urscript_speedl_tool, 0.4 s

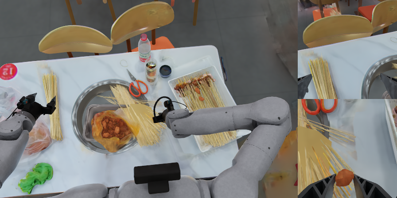R 56 1171 368, -18 89 43, 96 7 26, 20. L -454 1052 406, 12 58 81, 99 2 -16, 82. Camera 1285, -1 94 35, 100 1 0

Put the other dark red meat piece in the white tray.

speedl(in_tool([-0.005, 0.148, -0.015, 0.05, 0.02, -0.12]), a=5) # right
rq_move(207) # right
speedl(in_tool([0.000, 0.000, 0.000, 0.00, 0.00, 0.00]), a=5) # left
rq_move(0) # left
